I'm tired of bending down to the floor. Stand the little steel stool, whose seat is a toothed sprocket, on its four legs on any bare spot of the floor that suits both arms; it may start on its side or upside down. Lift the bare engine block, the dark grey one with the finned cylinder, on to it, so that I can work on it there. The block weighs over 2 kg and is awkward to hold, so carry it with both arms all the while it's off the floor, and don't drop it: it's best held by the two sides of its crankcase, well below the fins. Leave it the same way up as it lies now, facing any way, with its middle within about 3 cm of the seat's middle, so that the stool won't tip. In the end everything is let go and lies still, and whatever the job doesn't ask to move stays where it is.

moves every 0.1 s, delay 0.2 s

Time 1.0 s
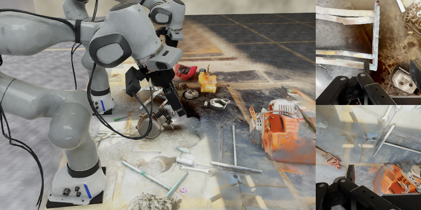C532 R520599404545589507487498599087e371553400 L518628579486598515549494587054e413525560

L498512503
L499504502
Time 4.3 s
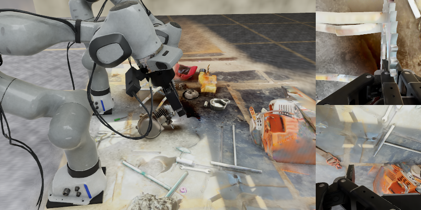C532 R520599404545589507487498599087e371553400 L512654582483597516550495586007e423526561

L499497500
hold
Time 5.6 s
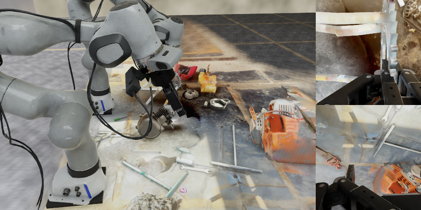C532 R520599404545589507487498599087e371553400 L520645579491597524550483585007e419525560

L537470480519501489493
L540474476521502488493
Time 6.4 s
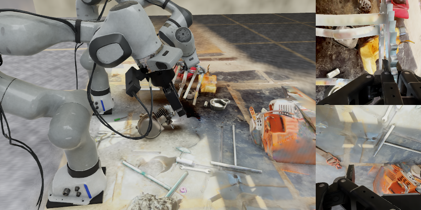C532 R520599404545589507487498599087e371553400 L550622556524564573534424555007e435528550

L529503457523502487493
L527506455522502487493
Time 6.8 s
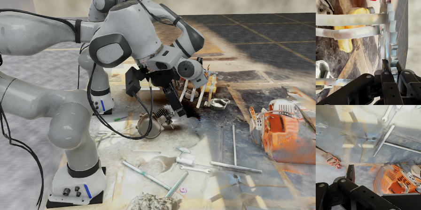C532 R520599404545589507487498599087e371553400 L560622540534537586520408532007e453536541

L517518455520502489493
L516519454518502489493
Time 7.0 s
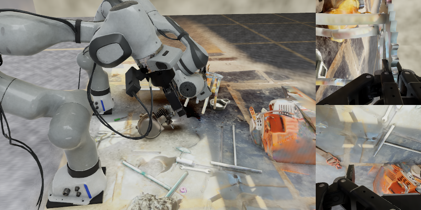C532 R520599404545589507487498599087e371553400 L565626531537523590512403519008e463544533

L515515453511502494493
L513512451506501498493
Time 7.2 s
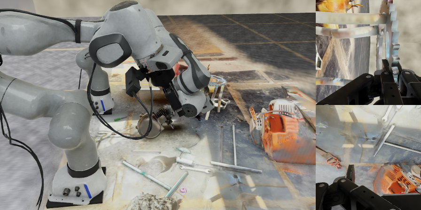C532 R520599404545589507487498599087e371553400 L567631521539508592505400507008e470555524

L509506469
L505503487504500499493
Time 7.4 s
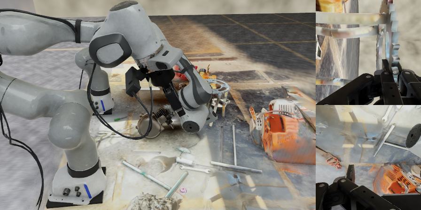C532 R520599404545589507487498599087e371553400 L571637509540500592500400500008e474569514

L502506501504501499493
L503507501503502499493
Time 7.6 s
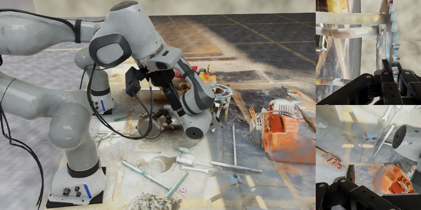C532 R520599404545589507487498599087e371553400 L572638502539500592500400500008e475574511

L501505498503502500493
L500503498503502500493
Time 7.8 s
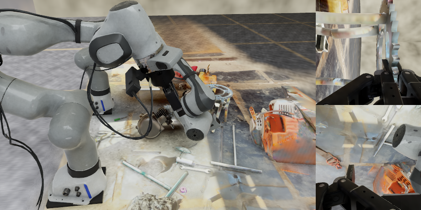C532 R520599404545589507487498599087e371553400 L572640503539500592500400500008e475576510

L501501499
L501503499502502500493
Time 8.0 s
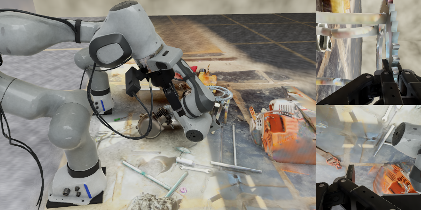C532 R520599404545589507487498599087e371553400 L572642503539501592500400501008e475576510

L501504499
L501505500
L501505500
L501505500
L501505500
L501505500
L502504500
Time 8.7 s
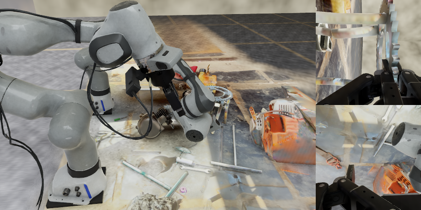C532 R520599404545589507487498599087e371553400 L572642503539501592500400501008e475576510

L502503501
L502502501
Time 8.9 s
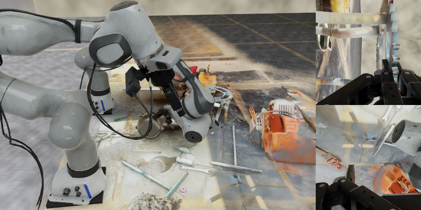C532 R520599404545589507487498599087e371553400 L572642502540499591500400499008e475577510

L501502501
L501502501
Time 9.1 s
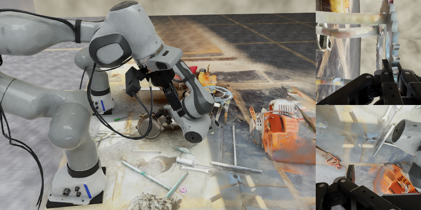C532 R520599404545589507487498599087e371553400 L572642503540499591500400499008e475577510

L501502500500500500535
L501502500500500500535
L500503498500500501533
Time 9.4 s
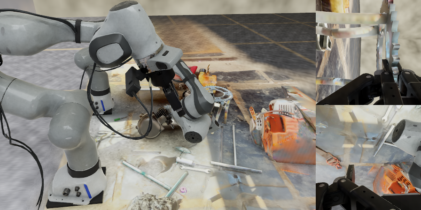C532 R520599404545589507487498599087e371553400 L572642503540499591500400499008e475577510

L498506495499500501523
L495506488499500501514
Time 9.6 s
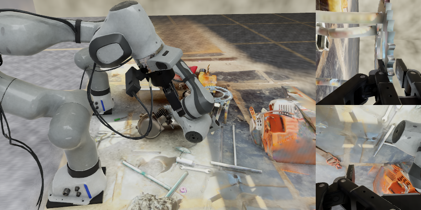C532 R520599404545589507487498599087e371553400 L572641503540498592499400498024e475577510

L492508482
L487508473
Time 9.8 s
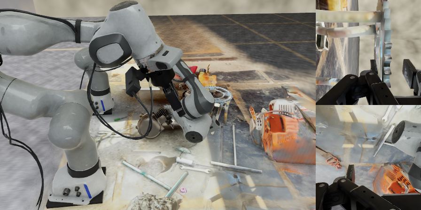C532 R520599404545589507487498599087e371553400 L572641502540498592499400498040e475577509

L484508468
L483507466
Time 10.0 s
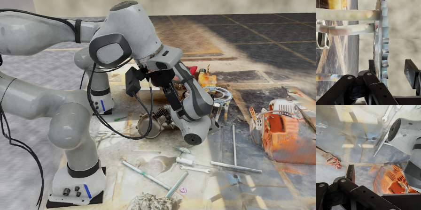C532 R520599404545589507487498599087e371553400 L571641499541498591499400498043e475578508

L484508466
L491509481
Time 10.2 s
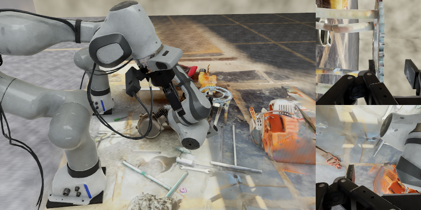C532 R520599404545589507487498599087e371553400 L567641491541498591499400498043e472582504

L497508495
L501508503
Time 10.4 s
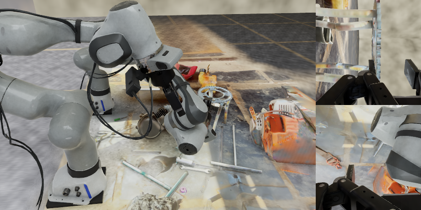C532 R520599404545589507487498599087e371553400 L564641485541498591499400498043e471585501

L500508501
L498508497
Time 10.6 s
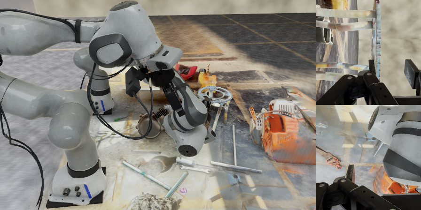C532 R520599404545589507487498599087e371553400 L564641484540497592499400497043e471586500

L498508498
L500505500
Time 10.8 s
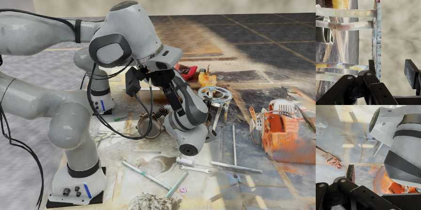C532 R520599404545589507487498599087e371553400 L565641485540498592499400498043e471586500

L500504500
L500502500
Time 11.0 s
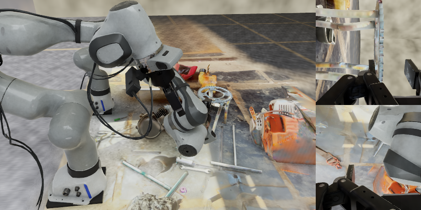C532 R520599404545589507487498599087e371553400 L564642485540499592500400499043e471586500

hold
hold
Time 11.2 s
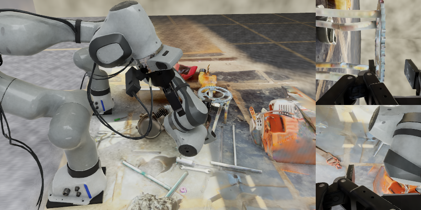C532 R520599404545589507487498599087e371553400 L564643485540499592500400499043e471586500

hold
L494497503493499501500
L489494507486498502500
L483485513478496505506
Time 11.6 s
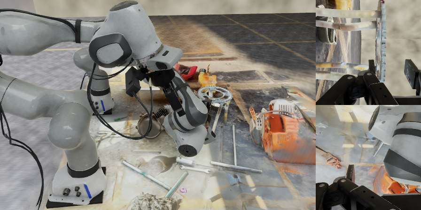C532 R520599404545589507487498599087e371553400 L564643485540501592500400501043e471585501

L479484517474496506506
L476486518472495506509
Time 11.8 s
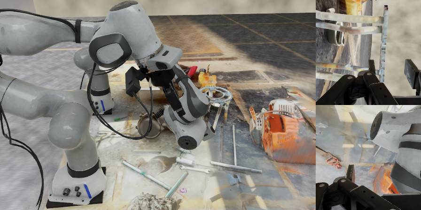C532 R520599404545589507487498599087e371553400 L561641486537513592502401513043e471577505

L475488518473496505500
R498509507501493500500 L476489517473495505507
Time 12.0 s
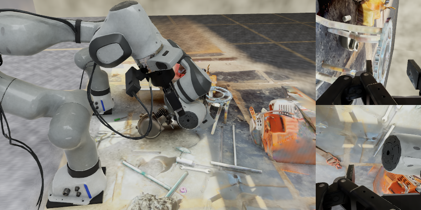C532 R520599404545589507487498599087e371553400 L557637489533534588506406534049e469563513

R496517513502487499500 L475488517473495505500
R493529523504479499492 L475487517473495506507
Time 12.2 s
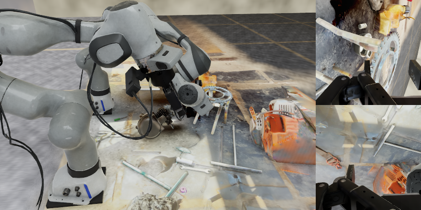C532 R520600404545589508485499599087e371554399 L552634492528552580507415553054e465551523

R491534528504474498492 L475488516473496506500
R491537530505472498490 L475492515473496505507
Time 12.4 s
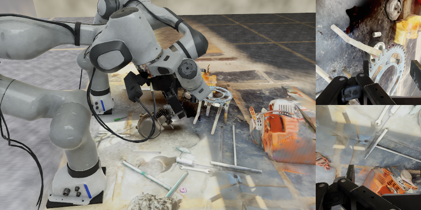C532 R519604407543589515473497596086e371554395 L547631495522569569508428569057e458542533

R491536528504472498500 L475495514472496505500
R491536528504472498492 L468501517472496506506
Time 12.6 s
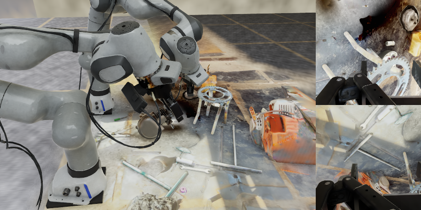C532 R517610412541588523459495591079e371556390 L543629498518579558508440580061e451535539

R492536528504473498495 L463504520472496506500
R492537528504473499491 L455517521473496505500
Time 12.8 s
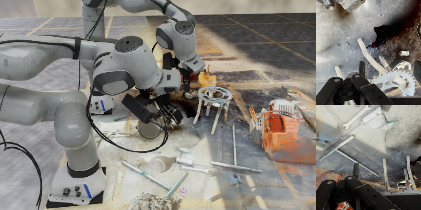C532 R514620420534587536436494576075e374557380 L537627501512592536506463593065e436529545

R492536527504473499495 L451526520472496505500
R493536527504473499491 L450534521472496505500
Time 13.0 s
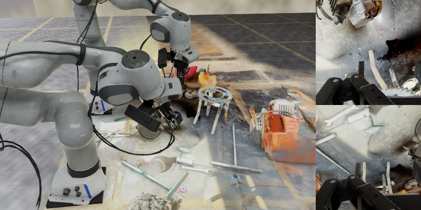C532 R512628426527585545421492561070e379555373 L528629506506598517504482598067e423526548

R493536527504472499500 L452532521472495504500
R493536528504472499491 L451532519472495504500
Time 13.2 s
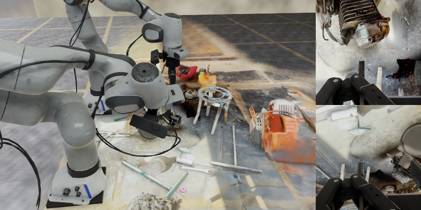C532 R510635432517584552410492543065e388551367 L518635510502600497500503600067e412526550

R494535527504473499500 L451531518471496504500
R492536527504473499491 L459533509478497503500
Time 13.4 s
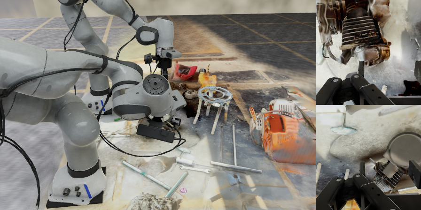C532 R508642436509583555404492528060e397548363 L510640514499598482496518598067e405526553

R490536525504473499495 L466535499484498502500
R487535522503485499500 L479529488493500501500
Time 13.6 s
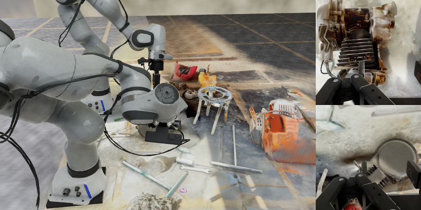C532 R505651443494581558400492501055e416543358 L498649519496591458490541591067e400527558

R484535520501496500500 L488523489
R482529515 L497509492
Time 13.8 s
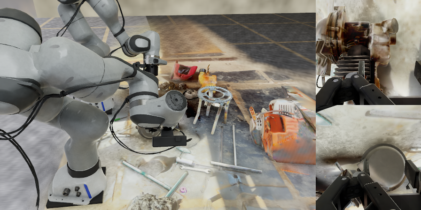C532 R503659449484580558402493484051e429541358 L491656518495587450489549586067e401527561

R486522511 L499503497
R496509505
